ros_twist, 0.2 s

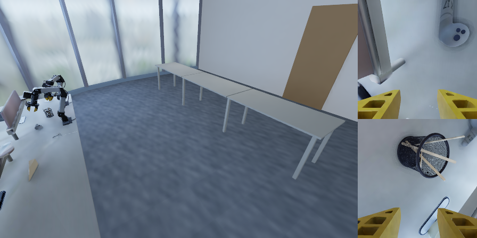R 130 -71 191, 30 51 -81, 48 65 59, 34. L 261 344 248, 47 0 -88, -88 1 -47, 33. Camera -226 2663 1129, -47 -73 -51, -84 54 0

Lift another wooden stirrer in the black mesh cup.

right_twist: {linear: {x: 0.003, y: 0.056, z: -0.035}, angular: {x: -0.01, y: -0.13, z: 0.24}}
right_gripper: {position: 0.034}
left_twist: {linear: {x: 0.000, y: 0.000, z: 0.000}, angular: {x: 0.00, y: 0.00, z: 0.00}}
left_gripper: {position: 0.033}
